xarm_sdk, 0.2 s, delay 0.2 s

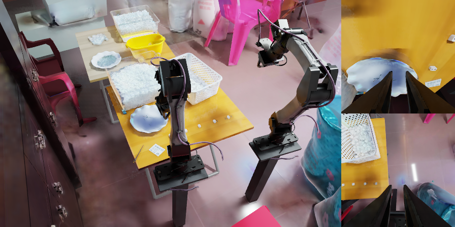R 274 -268 259, 48 2 -87, 3 -100 -1, 23. L 302 203 46, -6 12 -99, -98 -20 4, 26. Camera -559 448 991, 66 -21 -72, -31 -95 -1
right.set_servo_cartesian([274.5, -267.8, 259.1, -179.5, -29.0, 1.5])
right.set_gripper_position(217)
left.set_servo_cartesian([302.3, 202.7, 46.5, 178.0, 7.3, -78.5])
left.set_gripper_position(246)

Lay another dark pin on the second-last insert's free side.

right.set_servo_cartesian([274.5, -267.8, 259.0, -179.5, -29.0, 1.5])
right.set_gripper_position(219)
left.set_servo_cartesian([329.6, 258.5, 49.3, 179.5, 2.5, -78.8])
